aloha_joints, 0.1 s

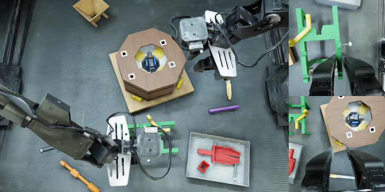R joints -9 -19 35 9 44 -20, 26 -118 174, -3 49 -87, 99 13 3, 26. L joints -26 18 13 22 36 -46, -176 15 70, 2 -47 -88, -100 -6 1, 10. Camera -247 -8 722, 33 1 -94, 0 -100 0
[-0.460, 0.314, 0.223, 0.390, 0.632, -0.801, 0.15, -0.152, -0.326, 0.607, 0.153, 0.775, -0.346, 0.42]

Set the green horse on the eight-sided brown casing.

[-0.450, 0.282, 0.187, 0.349, 0.704, -0.745, 0.00, -0.174, -0.526, 0.787, 0.133, 0.663, -0.250, 0.41]
